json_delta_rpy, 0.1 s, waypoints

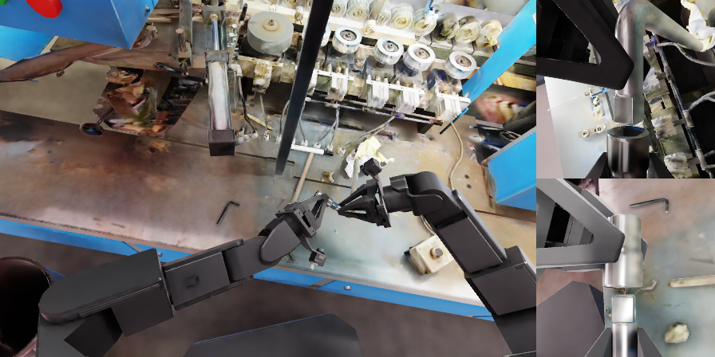R 411 -174 178, 11 82 -57, 83 -39 -40, 14. L 436 -124 191, 54 -84 0, 31 19 -93, 22. Camera 230 88 766, 42 -16 -89, -18 -98 9

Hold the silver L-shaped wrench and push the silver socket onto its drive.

{"right": {"position": {"x": -0.4, "y": -0.5, "z": 0.3}, "rotation": {"roll": 0.0, "pitch": 0.0, "yaw": 0.1}, "grip": 0.00}, "left": {"position": {"x": -3.7, "y": -5.3, "z": -1.6}, "rotation": {"roll": 0.1, "pitch": 0.4, "yaw": -0.2}, "grip": 0.00}}
